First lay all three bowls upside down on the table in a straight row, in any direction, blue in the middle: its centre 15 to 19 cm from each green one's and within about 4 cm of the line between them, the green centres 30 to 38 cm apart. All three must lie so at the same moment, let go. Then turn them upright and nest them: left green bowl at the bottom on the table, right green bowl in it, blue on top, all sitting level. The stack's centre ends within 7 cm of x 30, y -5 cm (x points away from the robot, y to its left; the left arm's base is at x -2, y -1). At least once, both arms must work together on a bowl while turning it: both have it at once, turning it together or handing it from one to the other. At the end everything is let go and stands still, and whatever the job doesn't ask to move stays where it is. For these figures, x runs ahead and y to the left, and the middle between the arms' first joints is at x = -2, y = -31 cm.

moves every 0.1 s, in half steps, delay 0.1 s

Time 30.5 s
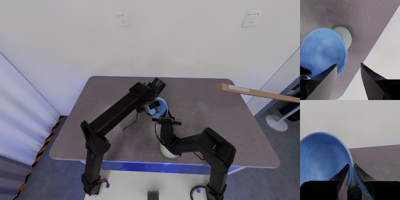C550 R525662366516500599599506484007 L501643373509578562462445574040

L499508497
L499508497
L498508499
L498504499
hold
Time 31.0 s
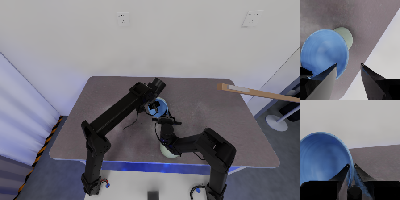C550 R525661365516500599599506484007 L501643373509579561462446575040

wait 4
L503518511
L505532522
L509540531
L512540531
L512538531503502499490
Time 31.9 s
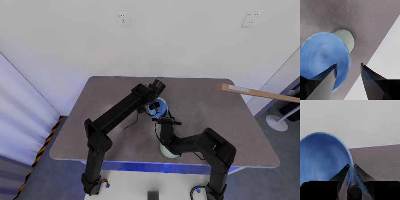C550 R525661365516500599599506484007 L502650376508580560461447576040

L512538531503502499490
L508522521503500499464
L505506510503502499469
L505496503503502499483
L505496499501502498494
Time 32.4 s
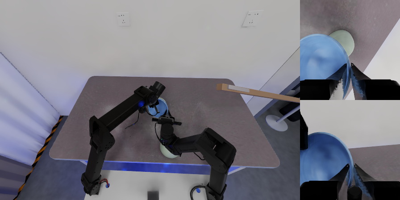C550 R526661365516500599599506484007 L503656381507579560461446575006

L505496499501502498494
L505496499501502498495
L505496499
L505496499
R500500500500500500524 L505496499
R500500500500500500524 L503496499
R500500500500500500518
L496496502
L495498504
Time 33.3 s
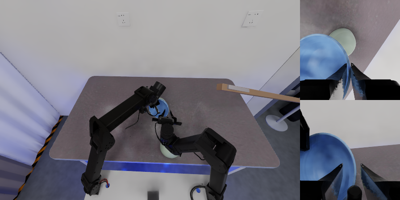C550 R526661365516500599598507484029 L504656380509579560462447576006

L495498504
L495498504
R497502477499500497510 L496500502
R493502454499500497510
R490502435500500500514
R492500432500502500510
R520502444495494497506 L505500499509508501495
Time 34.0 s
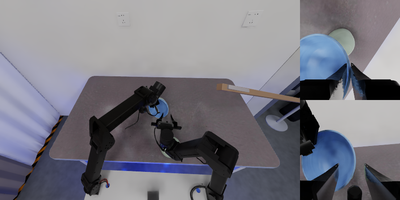C550 R523661357515500599599507485045 L503656381508579561461446575006

R547504458487488494500 L510500495517516499495
R579510459477476491505 L524496491532530498495
R593520451470466489500 L538494488543538495495
R599530448467462489507 L548494487548542494495
R597540449463460487505 L550494486548544494495
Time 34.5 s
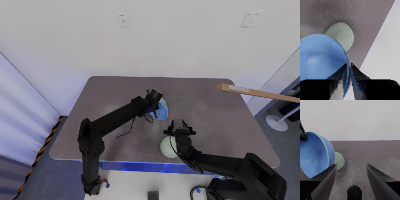C550 R541660345501512599600502498053 L506658377520567572475433570006

R596546450462456486507 L554494484548546494495
R596548450460452485505 L556494480550546495495
R588548448458448484500 L557494479551546493495
R581540448459446487500 L557494476551546493495
R562524456466448491500 L555494475551546493495
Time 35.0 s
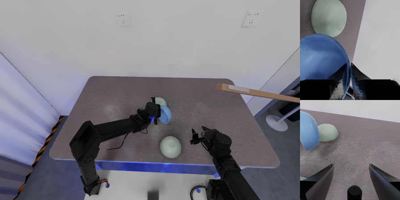C550 R569667335477541588597498526060 L515661373547539579493412548006

R546516463472454492500 L554500472550546495495
R527508472481464493500 L551504475550546495495
R513506478487472494500 L545502476551546493495
R501500487497482498500 L534500479546540493495
R495498492500490500500 L529498480541536494495
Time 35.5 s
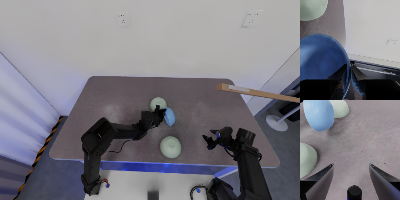C550 R579671329459558570587501549060 L525666368572512568502401516006

R492496498 L515512483529524487495
R494496499 L502528489519512481495
R494496499 L501532491510506483495
R496496500 L504528493505504489495
R496496500 L507526492
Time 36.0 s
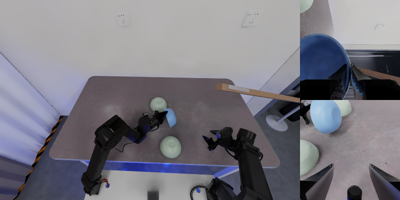C550 R579671329458558569586501551060 L527670367579492561492400498006

R497496501 L505524491496506502495
L505524491495506504495
L505524491494504506495
L505524491494504506495
L505524491494504506495
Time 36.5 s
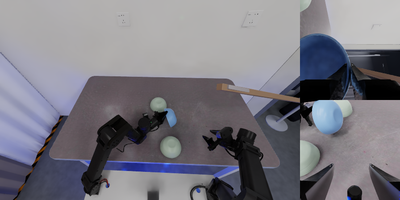C550 R579670329457558569585502552060 L527670367579489561489401497006

L504522493495504504495
L504520493495504504495
L504518493495504504495
L504518493495504504495
L504518493495504504495
L503516495495504504495
L503516495495504504495
L505516496495504504495
